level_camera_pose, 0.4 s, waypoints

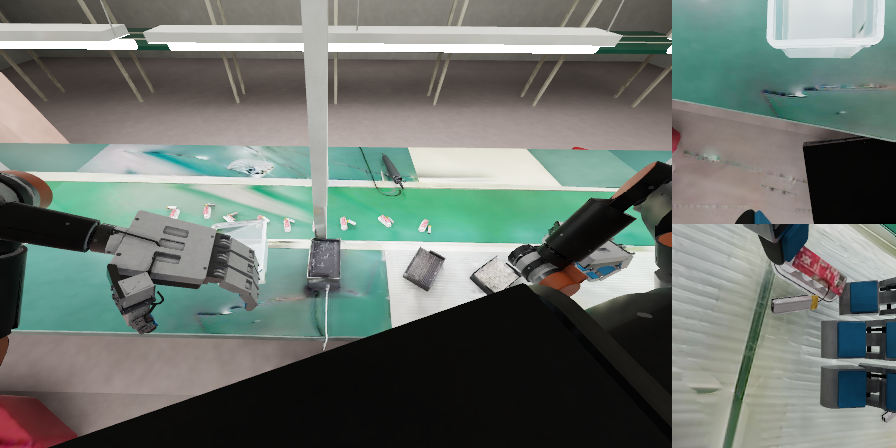R 751 651 395, 7 100 -7, -91 9 41, 23, tips -99 -63 138, -102 -116 138, -62 -110 120, -37 -125 115. L -284 427 161, -50 86 -9, 65 44 62, 135, tips -104 39 146, -152 197 132, -122 214 131, -90 226 131. Base. Head -17 49. Camera 696, 0 76 65, 100 0 0
R688663349507600493409509541023t500500500i500500500m500500500r500500500 L429607290450586491565544562135t500500500i500500500m500500500r500500500 B500500500 E500500

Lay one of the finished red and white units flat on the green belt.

R692664370508600495402509515022m500501499 L429607290450586491565544562136t500501500 E500499
